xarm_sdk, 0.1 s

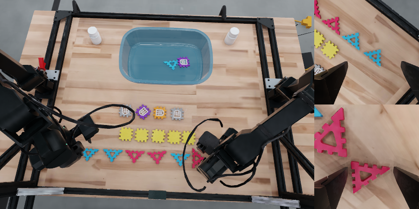R -239 -208 16, 1 -2 -100, 77 -63 3, 64. L -247 247 148, -19 -16 -97, -61 79 -1, 79. Camera -308 5 778, 32 1 -95, 4 -100 1
right.set_servo_cartesian([-239.0, -208.1, 15.7, 178.5, 0.6, 50.6])
right.set_gripper_position(686)
left.set_servo_cartesian([-247.2, 247.4, 147.5, -179.3, -14.4, -142.3])
left.set_gripper_position(841)

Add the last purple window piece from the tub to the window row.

right.set_servo_cartesian([-237.7, -207.2, 51.4, 178.6, 0.4, 52.1])
right.set_gripper_position(718)
left.set_servo_cartesian([-247.3, 247.3, 147.6, -179.3, -14.5, -142.2])
left.set_gripper_position(850)
